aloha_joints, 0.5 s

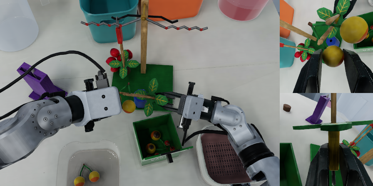R joints -40 -61 39 19 42 -32 46, 338 -99 141, 40 91 -13, 82 -30 49, 12. L joints -96 64 -56 -25 -61 51 -22, 306 0 217, 43 -64 -64, -88 -12 -46, 27. Camera 80 -32 682, 45 -4 -89, -9 -100 0
[-1.667, 1.116, -0.975, -0.430, -1.066, 0.898, -0.385, 0.33, -0.698, -1.065, 0.673, 0.331, 0.736, -0.560, 0.802, 0.14]

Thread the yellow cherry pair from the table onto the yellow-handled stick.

[-1.671, 1.113, -0.983, -0.430, -1.059, 0.902, -0.386, 0.53, -0.698, -1.065, 0.673, 0.331, 0.736, -0.559, 0.804, 0.00]
